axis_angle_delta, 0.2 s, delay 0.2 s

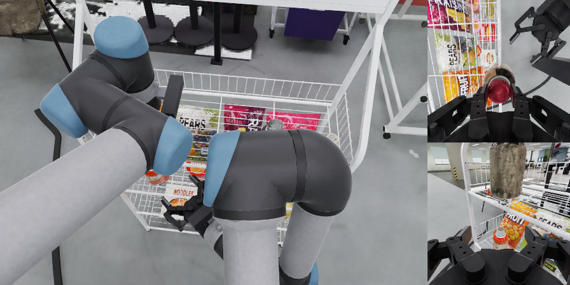R 421 113 265, 63 73 -25, 76 -65 0, 85. L 495 169 431, 0 0 -100, -100 0 0, 34. Camera 145 -27 1071, 47 7 -88, 14 -99 -1

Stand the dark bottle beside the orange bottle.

right position: -0.8 -0.1 3.5; rotation: 0.07 -0.05 1.00 2.4; gripper: 8.5
left position: -3.6 -0.8 -0.4; rotation: 0.40 0.90 0.16 0.3; gripper: 0.0
